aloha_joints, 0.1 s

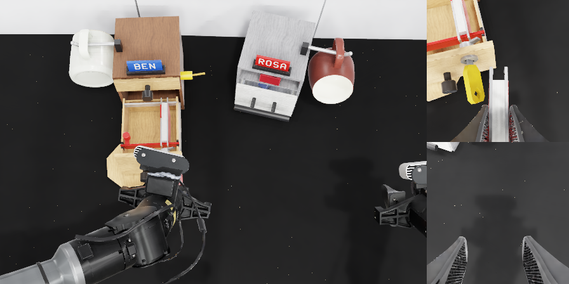R joints -19 49 -41 19 50 -32, 236 -322 187, 65 7 -76, 11 -99 0, 44. L joints -61 87 -62 35 51 -66, 260 51 138, 55 -11 -83, -21 -98 -1, 16. Camera 22 -14 884, 40 -1 -92, -2 -100 0
[-1.067, 1.510, -1.074, 0.616, 0.890, -1.153, 0.16, -0.329, 0.853, -0.711, 0.334, 0.869, -0.554, 0.44]

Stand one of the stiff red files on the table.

[-1.096, 1.531, -0.993, 0.701, 0.786, -1.244, 0.00, -0.329, 0.853, -0.711, 0.334, 0.869, -0.554, 0.44]
